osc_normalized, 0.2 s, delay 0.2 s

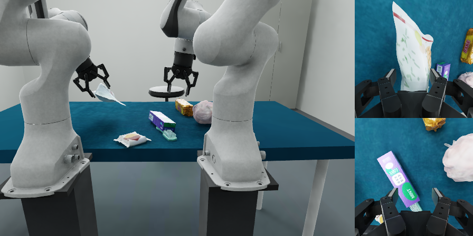R 326 -118 152, 3 15 -99, -16 -98 -16, 62. L 374 207 151, 16 -44 -89, 35 -81 46, 61. Camera -626 -64 339, 95 -5 -30, -5 -100 0

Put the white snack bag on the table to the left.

[-0.002, 0.104, -0.098, 0.019, 0.003, 0.221, -0.46, -0.064, 0.164, -0.002, -0.035, -0.022, 0.008, -0.44]
